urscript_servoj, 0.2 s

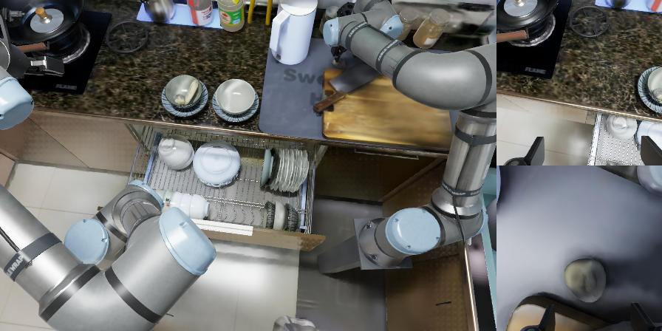R joints -76 -124 -85 -62 90 -1, 692 -392 61, 0 0 -100, 25 -97 0, 71. L joints -44 -53 -110 -85 71 41, 372 489 415, 47 2 -88, 2 -100 -1, 88. Camera -141 21 1050, 37 -2 -93, -4 -100 1
servoj([-1.3292, -2.1575, -1.4816, -1.0749, 1.5715, -0.0153]) # right
rq_move(48) # right
servoj([-0.7711, -0.9261, -1.9269, -1.4881, 1.2406, 0.7098]) # left
rq_move(0) # left

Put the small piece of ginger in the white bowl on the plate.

servoj([-1.3267, -2.1874, -1.4587, -1.0681, 1.5722, -0.0126]) # right
